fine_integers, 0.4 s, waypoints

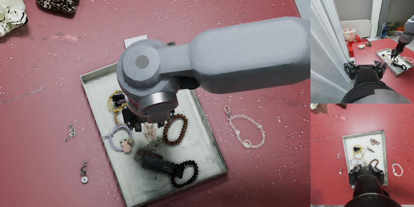R 371 13 47, 0 0 -100, -4 -100 0, 33. L 300 345 213, 78 -21 -59, -27 -96 -2, 102. Camera 109 69 1021, 30 -8 -95, -26 -97 0
37053,1264,4673,-31406,604,-53,3317,29965,34467,21320,26789,-3768,13744,10180

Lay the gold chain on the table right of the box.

37199,1193,1906,-31270,3504,-65,3380,29965,34467,21320,26789,-3768,13744,10180
